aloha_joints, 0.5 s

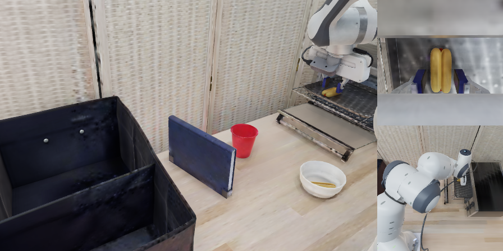R joints -42 30 1 -108 -7 141 -81, 480 -434 140, 0 -9 -100, -100 1 0, 41. Camera -93 517 560, 72 -48 -50, -54 -84 3
[-0.734, 0.528, 0.010, -1.881, -0.122, 2.459, -1.406, 0.51]

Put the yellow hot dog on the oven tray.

[-0.712, 0.383, 0.005, -2.009, -0.129, 2.418, -1.317, 0.53]
